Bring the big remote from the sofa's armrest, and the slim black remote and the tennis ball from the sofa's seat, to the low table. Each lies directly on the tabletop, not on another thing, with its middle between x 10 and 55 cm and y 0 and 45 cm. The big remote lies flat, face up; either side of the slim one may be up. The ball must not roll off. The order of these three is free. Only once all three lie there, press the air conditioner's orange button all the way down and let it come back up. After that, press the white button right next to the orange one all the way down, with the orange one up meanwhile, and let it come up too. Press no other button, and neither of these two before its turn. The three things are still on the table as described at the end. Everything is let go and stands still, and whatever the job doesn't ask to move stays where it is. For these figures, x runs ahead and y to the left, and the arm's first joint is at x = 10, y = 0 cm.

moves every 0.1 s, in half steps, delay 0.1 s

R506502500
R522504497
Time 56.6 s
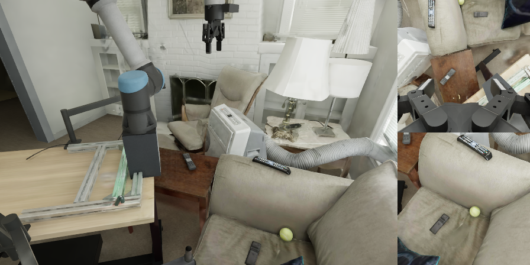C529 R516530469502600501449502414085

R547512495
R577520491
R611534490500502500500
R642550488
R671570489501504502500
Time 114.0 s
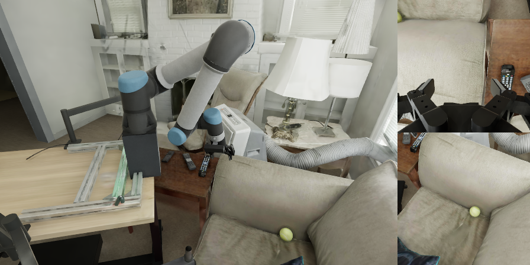C529 R533663468521595523406513532085

R626618436504500499500
R644634426
R657648415505500496500
R667656408
R673662399505500496500
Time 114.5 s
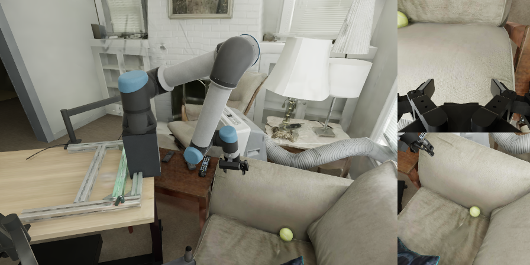C529 R553683458522594524406514532085

R675662394505500496500
R634624417
R634620415
R632620411503500497500
R640626402
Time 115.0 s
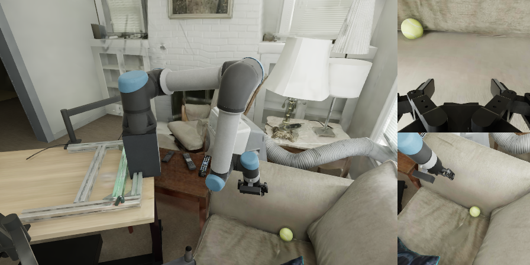C529 R574702445523594526406514532085

R644628396505500496500
R641624393505500496500
R634614396505500496500
R621604402505500496500
R608590409
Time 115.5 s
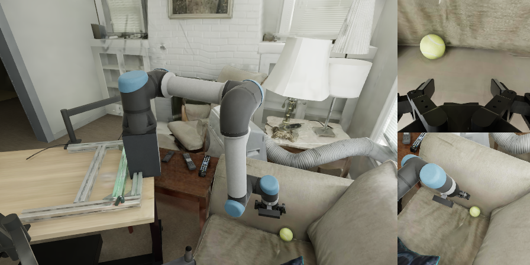C529 R595721430525593528407515532085

R593578418
R579564427503500497500
R564552438
R549538452
R535526465
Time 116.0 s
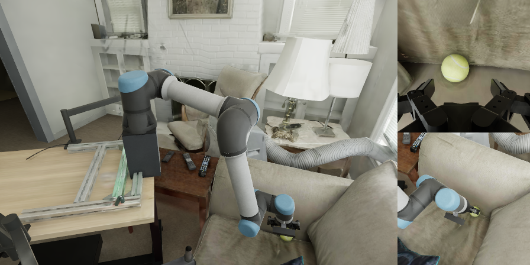C529 R609733418527592530407516533085

R522516478
R514508487
R508504493
R505502496
R504500499
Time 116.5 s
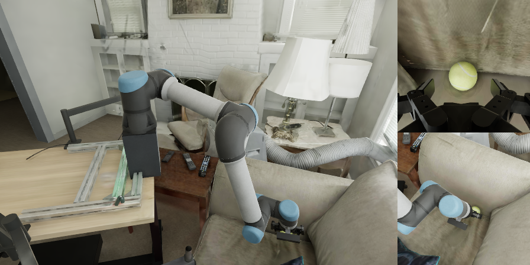C529 R611735415527591530407516533085

hold
hold
R506508506501500504500
R511518513501498508500
R513526519500498513500
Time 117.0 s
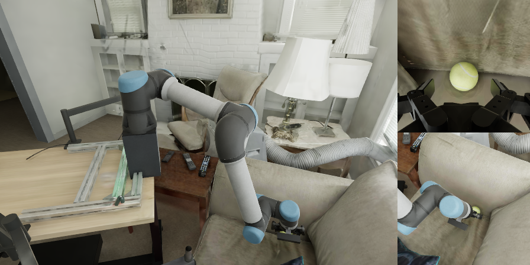C529 R612736415526591531407516533085

R513528521498498513500
R514532523498498513500
R514536523498498513500
R514538523500498513500
R511534521499498511500
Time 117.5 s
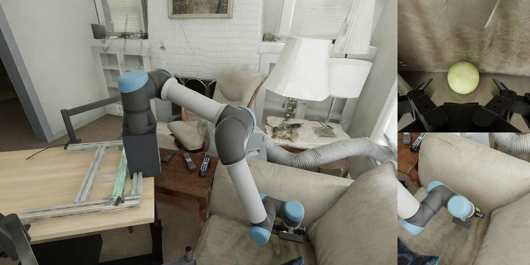C529 R614740418520593531406510532085

R509536520500498506500
R508538518
R508542516
R508544516
R508546516
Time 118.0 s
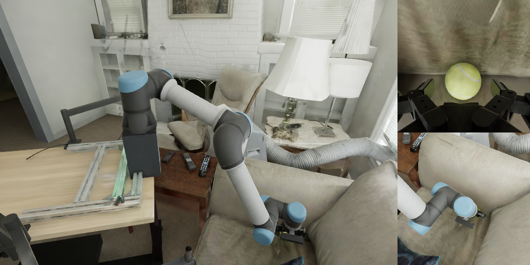C529 R616745420517594531405507531085

R505538515
R504532513
R504526511
R503520508
R502516506
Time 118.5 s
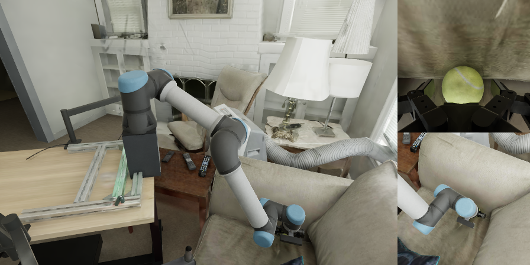C529 R617751422517594531405507531085

R501510504
R499506504
R499504503498500501460
R499502503498500501460
R499502503498500501460
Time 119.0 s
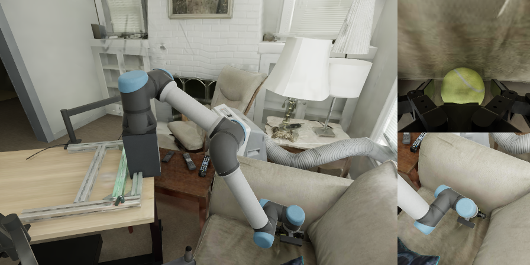C529 R617752423517594531405507531085

hold
R499500503500500500460
R498498501500500500460
R494494502500500500460
R494496502501500502460
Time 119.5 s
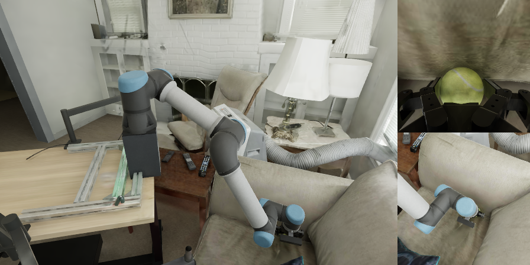C529 R617752423517594530405507531062

R494496502
R495498504
R495500504
R493502504
R493492504
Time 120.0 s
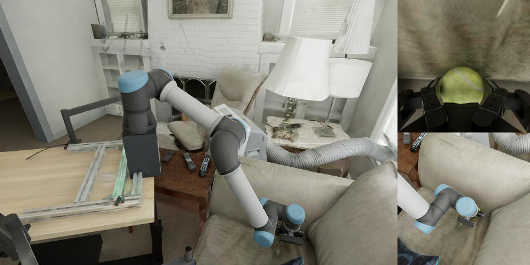C529 R617751422517594530405507531061

R493482504
R492474501
R492468496
R492462488
R490458482
R490454476
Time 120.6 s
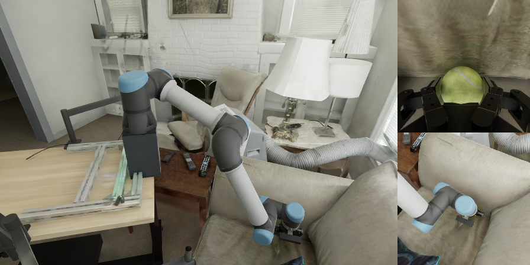C529 R615748423516594530405506531061

R489452472
R492460475
R492460475
R491458473
R490456472
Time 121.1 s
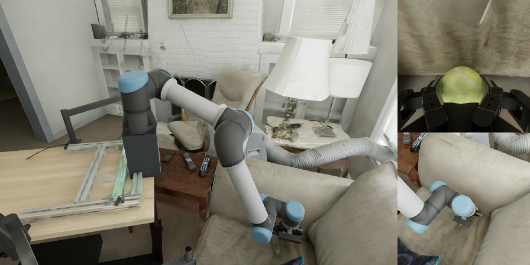C529 R612744420515594530405506531061

R490454470
R494460475
R497468480
R501478485
R504484488
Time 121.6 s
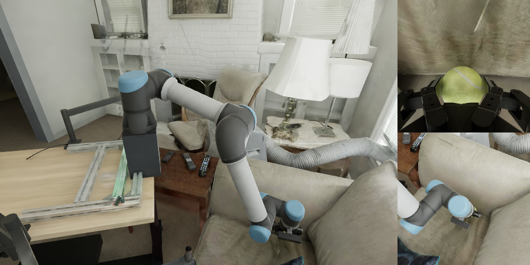C529 R610739417515594530405506531061

R506486492
R506488492
R506488494
R504492494
R503496497
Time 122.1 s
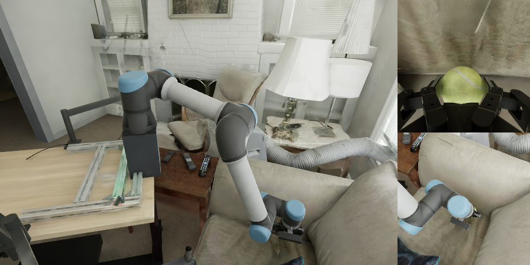C529 R610738416516594530405506531061

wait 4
R497502503
R487500506500496500490
R472498511497492499490
R451494519497486499490
R431486526496482499490
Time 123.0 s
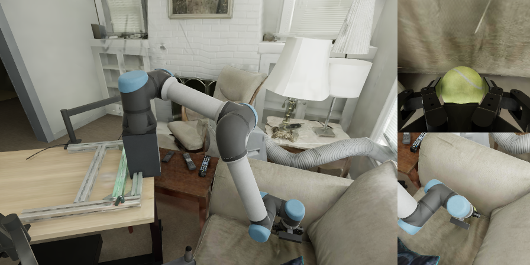C529 R609737417516594530405507530061

R408478533494476500490
R388470542494470500490
R367458549492466501490
R347446558492462503490
R328432566492458503490
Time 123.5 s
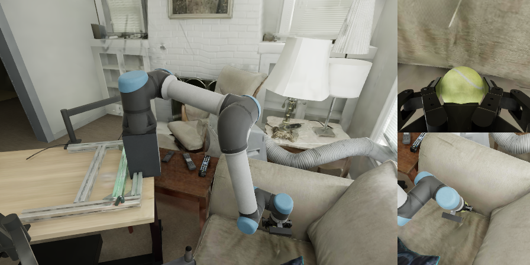C529 R595734422512595530402508517061

R314418575492454503490
R302404582492452503490
R291388587494450502490
R284376592494450502490
R333400569496462501490
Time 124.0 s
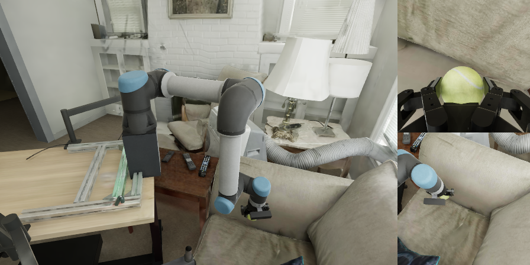C529 R568722434504596528400507493061

R332392571496462501490
R330384572498462501490
R320370580499460503490
R312358582499458503490
R317354583499460503490
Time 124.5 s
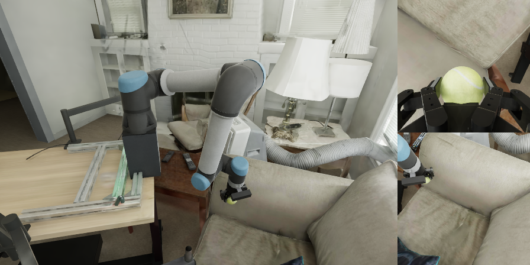C529 R541705445498596527404506472061

R328358577499462503490
R346368569499466503490
R366382560501470502490
R393404547501476502490
R421428535501482502490
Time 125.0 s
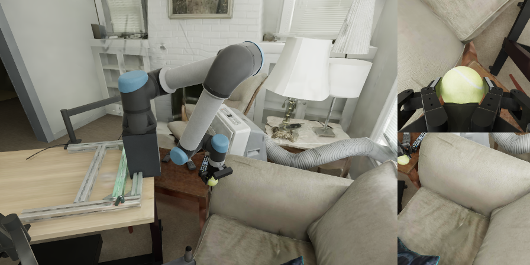C529 R515683457492596526412505453061

R448454522501488502490
R470474512500494500490
R483486506
R491492503
R494496502
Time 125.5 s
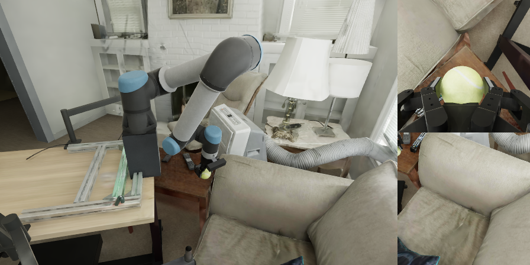C529 R509678460490596526414505449061

R496498501
hold
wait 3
R500502506
R501510529500494500490
R500522563500488500490
